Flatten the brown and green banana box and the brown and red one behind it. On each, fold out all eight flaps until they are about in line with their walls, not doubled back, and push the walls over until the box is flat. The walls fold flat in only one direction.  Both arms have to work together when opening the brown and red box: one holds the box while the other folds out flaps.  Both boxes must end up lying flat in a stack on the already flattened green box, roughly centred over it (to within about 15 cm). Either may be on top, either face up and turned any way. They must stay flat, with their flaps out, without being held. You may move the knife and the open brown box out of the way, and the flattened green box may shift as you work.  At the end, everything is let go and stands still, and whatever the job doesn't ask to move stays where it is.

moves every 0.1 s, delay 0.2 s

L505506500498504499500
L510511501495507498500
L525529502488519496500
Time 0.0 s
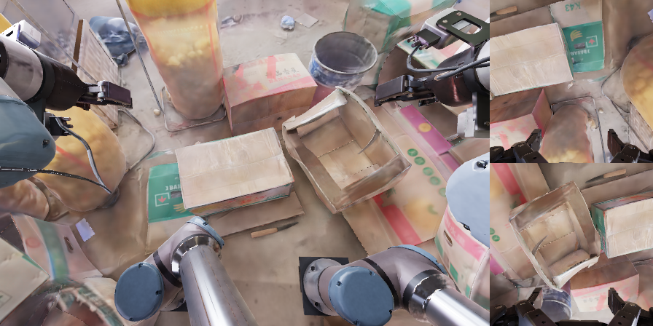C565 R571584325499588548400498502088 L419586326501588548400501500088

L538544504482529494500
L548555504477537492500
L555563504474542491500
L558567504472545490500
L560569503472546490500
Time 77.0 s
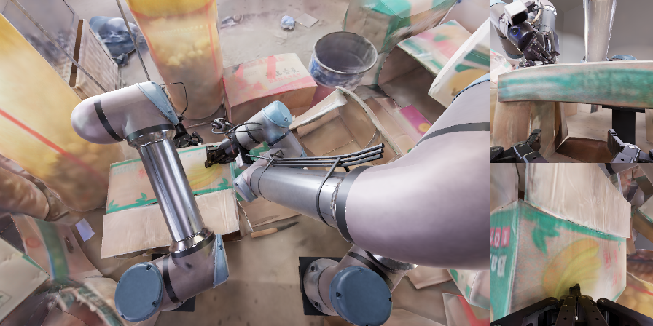C565 R457658323426566485435425486000 L437684341553494415415500447088

L513483483479495485500
L516483479477495484500
L515482479480496485500
L513482481483496487500
L509481487488498491500
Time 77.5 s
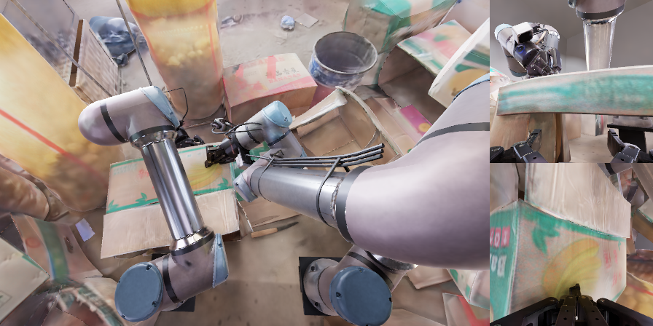C565 R457658323426566485435425486000 L440679336554470421417500444088

L506480493492498494500
L502482501495499497500
L500484508497500499500
L497487514
L496490520
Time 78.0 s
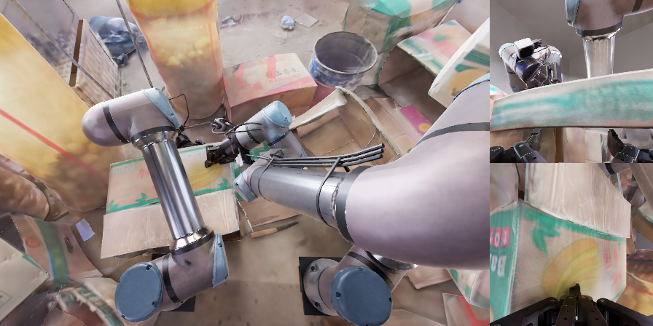C565 R457658323426566485435425486000 L442674334553460426419500442088

L495492523
L495492525
L494491525
L494489525
L495486524
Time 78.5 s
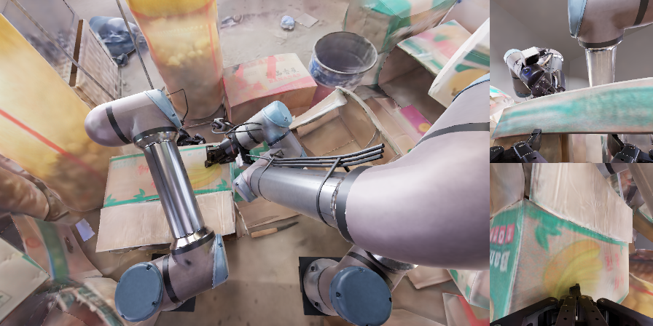C565 R457658323426566485436425486000 L440672341553460425418500442088

R501502500 L495484523
R501502500 L496481521
R501502500 L496479519
L497478516
L497478514
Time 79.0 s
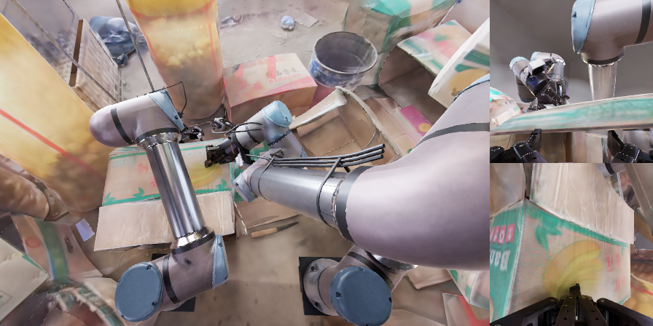C565 R457658323426566485435425486000 L439667348553460425418499442088

L498480510
L499483508
L500487505
L500490503
L500493502
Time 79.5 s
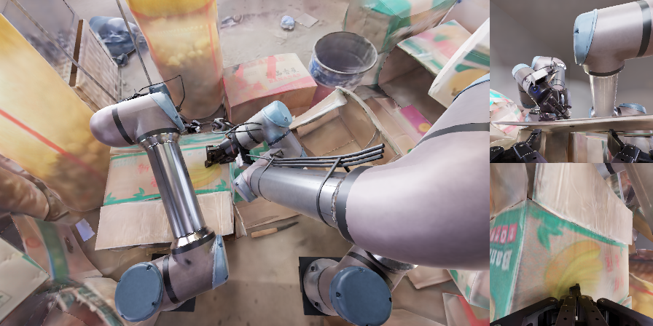C565 R457658323426566485435425486000 L438663351553459426418499442088

L500495501
L500496501
L501497500
L501498500
hold
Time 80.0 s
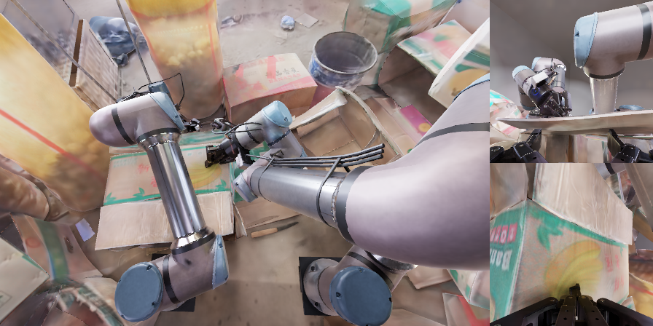C565 R457658323426566485435425486000 L438661351553460425418499442088

hold
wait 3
L499506498501500500500
L498512497503500501500
L495526493506501504500
L493538490509502506500
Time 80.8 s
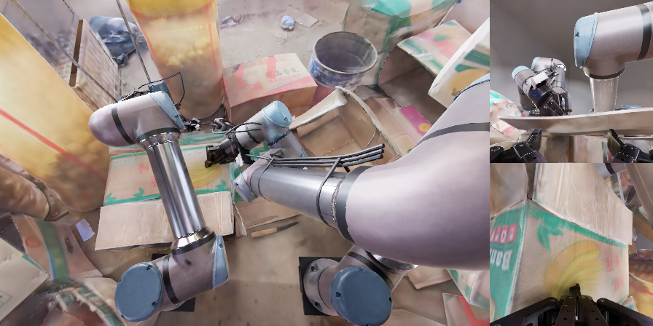C565 R457658323426566485435425486000 L439661351553460425418499442088

L491551484516504511500
L491560480522507515500
L491566476529510519500
L491569474534513521500
L490567476537516521500
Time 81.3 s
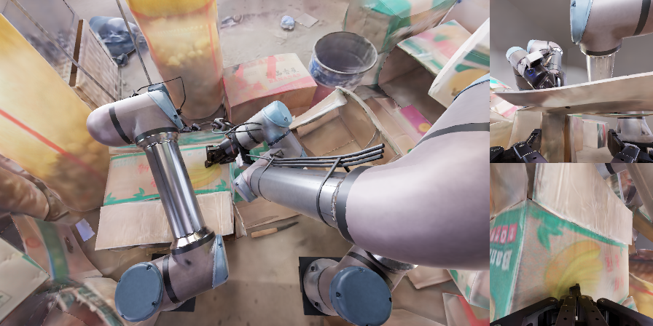C565 R457658323426566485435425486000 L436677346552481417415500447088

L489564478538519520500
L488560482538521519500
L488556484537522517500
L489546488532520514500
L491537491526516511500
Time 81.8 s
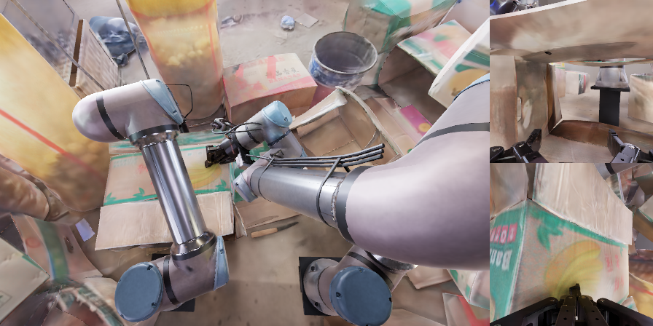C565 R457658323426566485435425486000 L434695339537521409407502463088

L493524495517511508500
L496514498511507505500
L497507499506504503500
L498504500503502501500
L499502500
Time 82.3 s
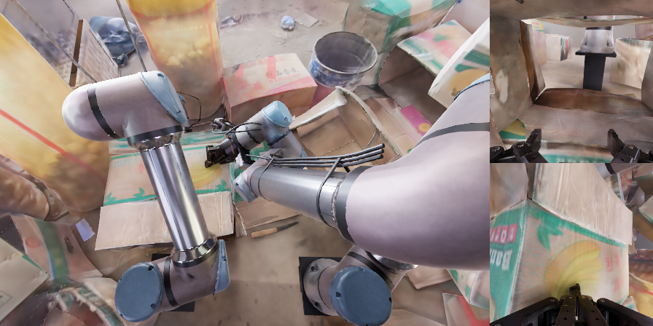C565 R457658323426566485435425486000 L432704337522543413403500476088

hold
hold
hold
hold
L500501498501500501500
